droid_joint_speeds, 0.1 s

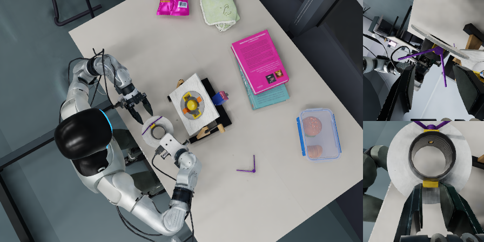R joints -59 -78 60 -18 49 3 56, 213 -59 121, -14 79 -60, 97 22 6, 19. L joints -39 59 4 -31 80 -79 17, 194 35 171, 5 -88 -47, 87 26 -41, 47. Camera 157 -260 1229, 12 20 -97, 85 -53 0

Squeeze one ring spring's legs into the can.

[-0.28, 0.09, -0.07, 0.00, 0.60, 0.62, 0.03, 0.94, 0.60, -0.02, 0.29, 0.06, 0.81, 0.80, 1.18, 0.27]
